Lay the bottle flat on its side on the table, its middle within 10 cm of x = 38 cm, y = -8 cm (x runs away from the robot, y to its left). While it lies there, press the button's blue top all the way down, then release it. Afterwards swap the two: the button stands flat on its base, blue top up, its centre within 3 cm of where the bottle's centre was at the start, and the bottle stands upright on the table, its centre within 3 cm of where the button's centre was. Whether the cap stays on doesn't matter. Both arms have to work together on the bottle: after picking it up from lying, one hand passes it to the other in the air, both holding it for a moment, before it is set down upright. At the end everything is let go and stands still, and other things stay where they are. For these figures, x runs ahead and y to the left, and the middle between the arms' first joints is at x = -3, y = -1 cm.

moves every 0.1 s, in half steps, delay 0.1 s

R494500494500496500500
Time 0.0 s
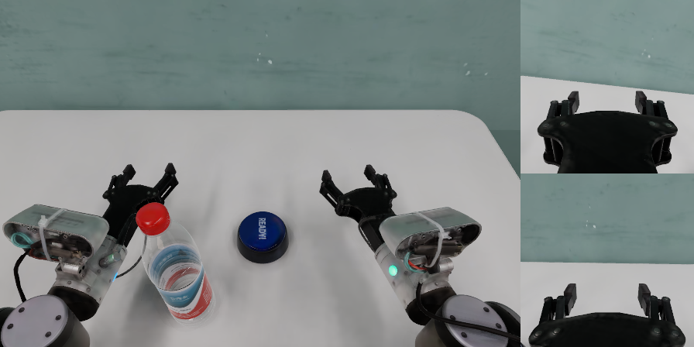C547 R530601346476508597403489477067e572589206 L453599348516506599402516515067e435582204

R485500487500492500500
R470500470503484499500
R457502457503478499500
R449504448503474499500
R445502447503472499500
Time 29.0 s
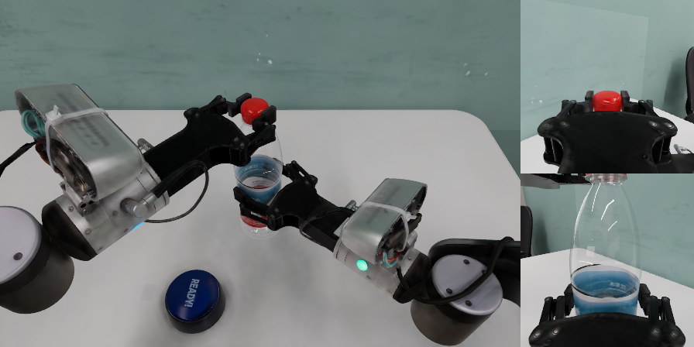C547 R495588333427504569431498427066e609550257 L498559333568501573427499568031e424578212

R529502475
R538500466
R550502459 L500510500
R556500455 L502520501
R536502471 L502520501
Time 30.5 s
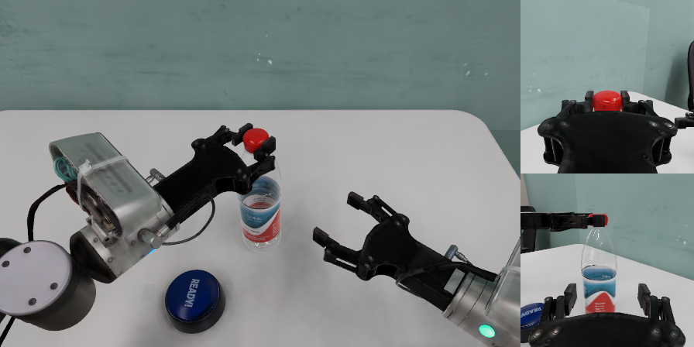C547 R519588316428505569431499428066e626540240 L497571334568500573427499568031e425579210

R512502489 L503510499
R514502490 L503512499
R509500490 L503512499
R504502495 L503512499
L503512497
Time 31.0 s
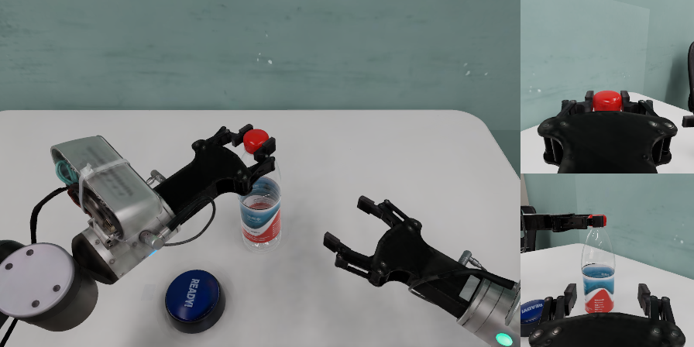C547 R522587314428505569431499428066e628539238 L497571334568499573427499568031e425579210

L503512497
L501512496
L501512496
L501510498
L501510498
L501510498
L501510498497500501537
L501510498497500501537
L501506498497500501529
L500498500500500500510
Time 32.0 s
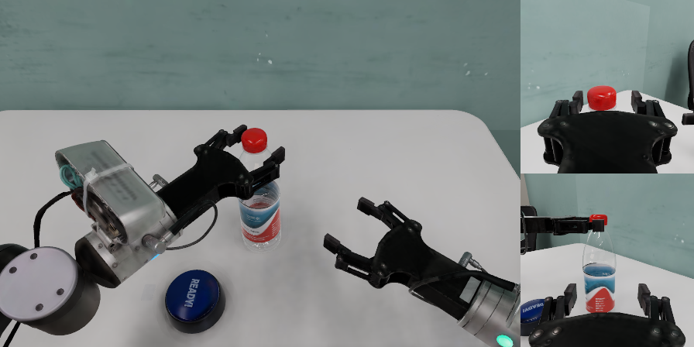C547 R522588313427505569431498427066e628539238 L498573333568500573427499568057e426579210

L500496500
hold
hold
hold
L490500493
L482500484
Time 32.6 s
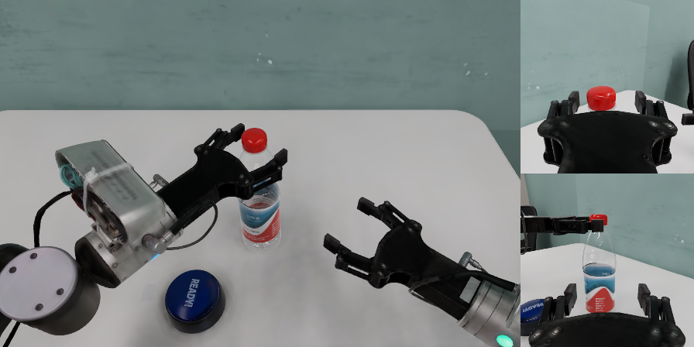C547 R522588313427505569431498427066e628539238 L498573333568500573427499568066e426579210

L465500464
L455498450
L462500461
L468500467
L470498468
